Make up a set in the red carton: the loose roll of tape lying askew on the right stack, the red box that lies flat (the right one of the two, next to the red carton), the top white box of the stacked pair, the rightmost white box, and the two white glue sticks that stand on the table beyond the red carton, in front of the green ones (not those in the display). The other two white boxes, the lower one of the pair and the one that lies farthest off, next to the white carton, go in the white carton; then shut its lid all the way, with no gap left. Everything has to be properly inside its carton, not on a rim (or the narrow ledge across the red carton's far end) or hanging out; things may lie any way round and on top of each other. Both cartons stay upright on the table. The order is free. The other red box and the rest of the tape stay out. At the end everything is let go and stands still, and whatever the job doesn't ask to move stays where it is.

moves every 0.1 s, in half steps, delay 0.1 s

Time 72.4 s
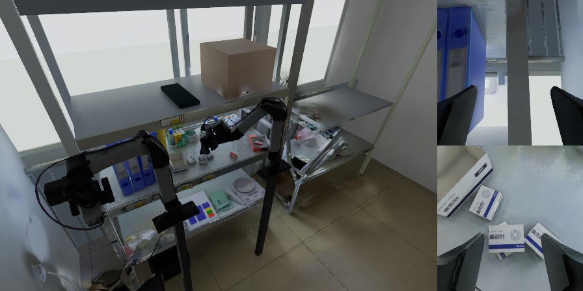C536 R477706522422551536545505589069 L376672402473588540415498447087

R478498487506490501500
R482498487504492500500
R489500491
R495500497
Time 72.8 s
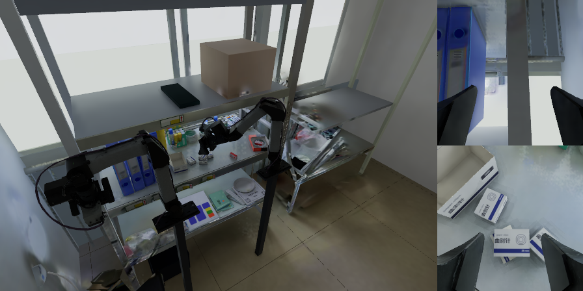C536 R474705521420550534541504591069 L376672402473588540415498447087

hold
hold
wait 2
R499516502498502496500
R497530501498504492500
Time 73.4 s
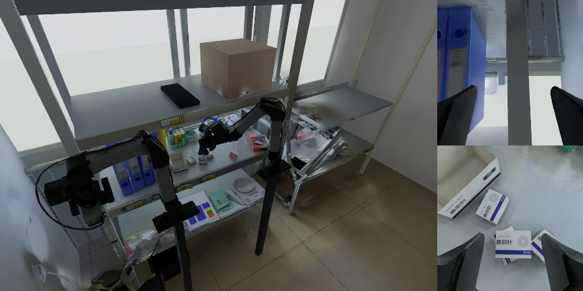C536 R474705520420549534541503591069 L376672402473588540415498447087

R497530501498504492500
R502530501498504492500
R502526501497504494500
R503526502497504494500
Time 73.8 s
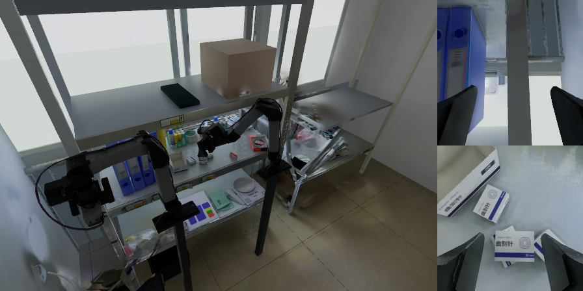C536 R473710520422553534540502591069 L376672402473588540415498447087

R503520502499504495500
R503518502
R503516502498504496500
R503518502498504496500
